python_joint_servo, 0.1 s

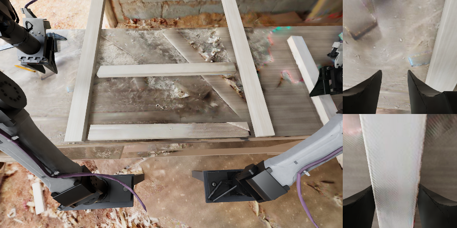R joints -52 142 124 -63 -14 -53, 317 -611 25, 28 3 -96, 4 -100 -2, 53. L joints 24 129 114 -62 0 24, 416 430 82, 20 9 -97, 0 -100 -9, 38. Camera 59 5 566, 33 -3 -94, -4 -100 2
right.servo_j([-0.902, 2.483, 2.166, -1.102, -0.244, -0.919])
right.gripper.move(0.053)
left.servo_j([0.413, 2.250, 1.992, -1.084, 0.001, 0.427])
left.gripper.move(0.038)

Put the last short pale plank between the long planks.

right.servo_j([-0.899, 2.391, 2.259, -1.152, -0.247, -0.917])
right.gripper.move(0.013)
